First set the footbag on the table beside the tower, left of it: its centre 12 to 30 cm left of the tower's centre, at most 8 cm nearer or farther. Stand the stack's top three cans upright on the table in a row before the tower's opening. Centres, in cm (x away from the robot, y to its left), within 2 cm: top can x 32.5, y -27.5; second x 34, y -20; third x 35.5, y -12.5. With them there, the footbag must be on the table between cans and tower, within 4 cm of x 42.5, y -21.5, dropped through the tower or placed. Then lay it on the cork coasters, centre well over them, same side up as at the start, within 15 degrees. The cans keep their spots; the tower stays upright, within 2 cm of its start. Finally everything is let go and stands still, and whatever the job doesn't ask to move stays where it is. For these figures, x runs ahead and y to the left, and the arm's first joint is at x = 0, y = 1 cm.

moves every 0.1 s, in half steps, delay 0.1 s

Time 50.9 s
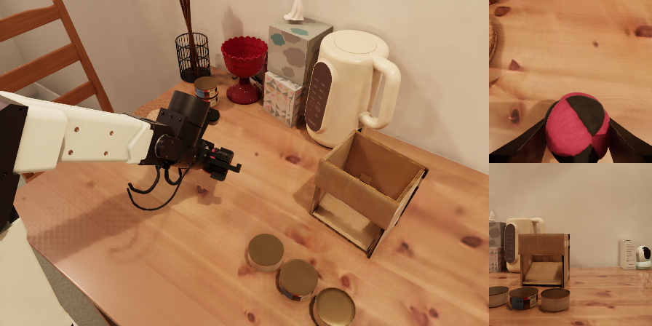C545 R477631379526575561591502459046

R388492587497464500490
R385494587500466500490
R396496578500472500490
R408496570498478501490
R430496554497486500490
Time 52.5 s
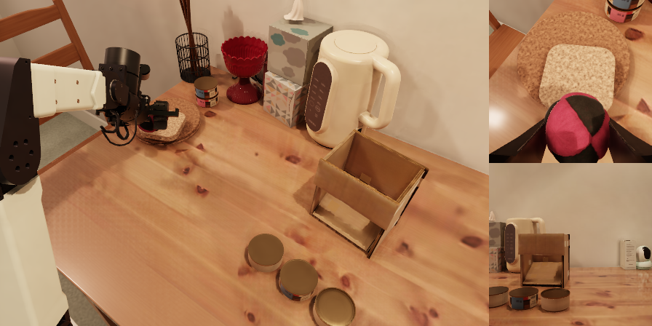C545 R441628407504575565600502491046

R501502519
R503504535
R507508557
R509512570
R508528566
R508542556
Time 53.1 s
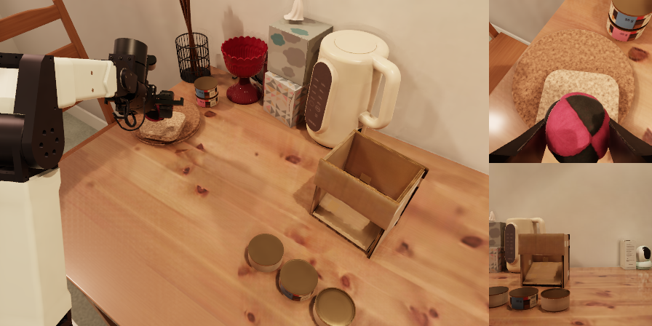C545 R442630419504575566600502491046

R506544535
R503538518
R503524510
R501514509
R502506506504498499531
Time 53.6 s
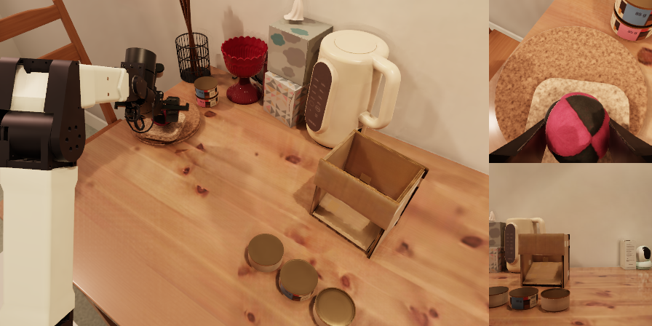C545 R443639425504576565600502491046

R501504504502498499531
R501504502500498500520
R502504499
R500506497
R500506497
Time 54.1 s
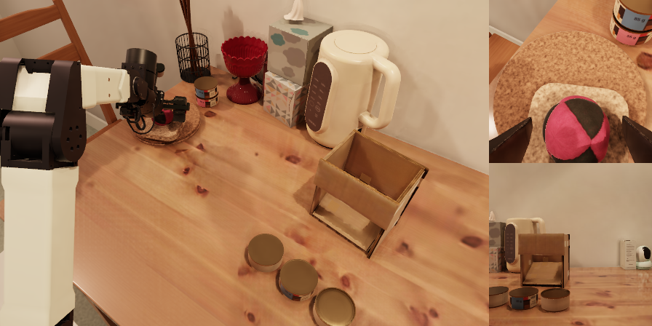C545 R444638426505575566600502491075

R499506498
R499506498
R499504498
hold
hold
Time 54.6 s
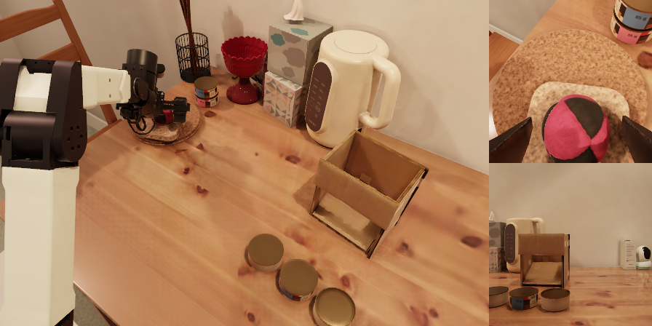C545 R444639426504575566600502491075

R498482484
R496462468
R496426454
R496404444
R495416446
R497436455
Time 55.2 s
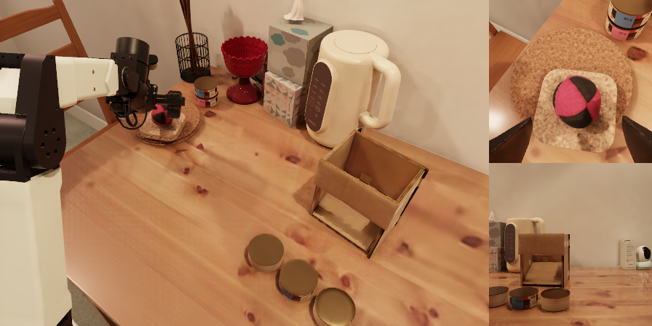C545 R443627416504575566600502491075

R498468474
R500486490
R499494498
R500492500
R500492500
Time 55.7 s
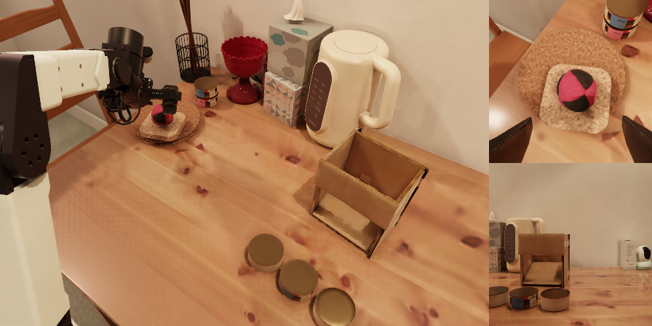C545 R442622412504576565600502491075

R500494500
R500496500
hold
hold
hold
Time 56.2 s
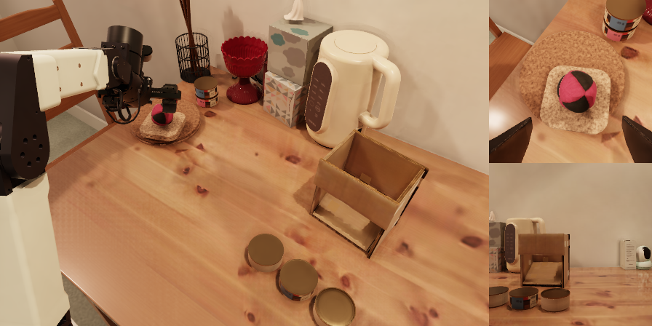C545 R442621412504575565600502491075

hold
hold
hold
hold
hold
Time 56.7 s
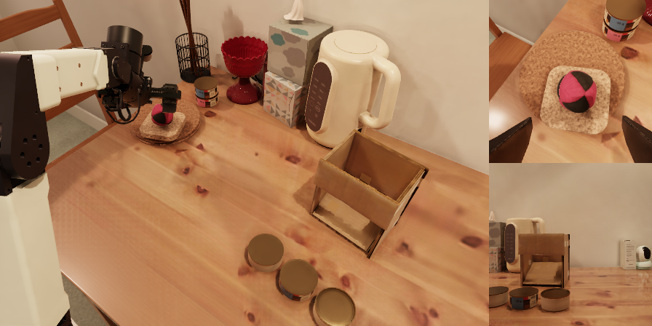C545 R442621412504575566600502491075

hold
hold
hold
hold
hold
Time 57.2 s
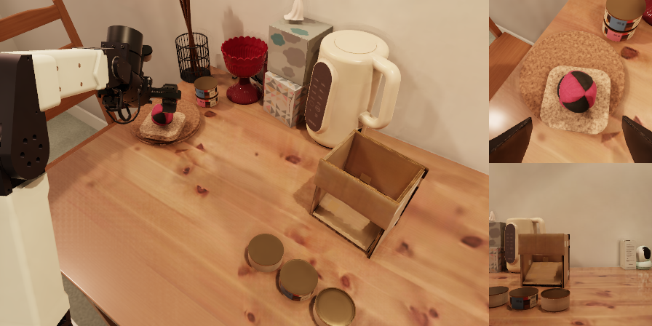C545 R442621412504575566600502491075

done
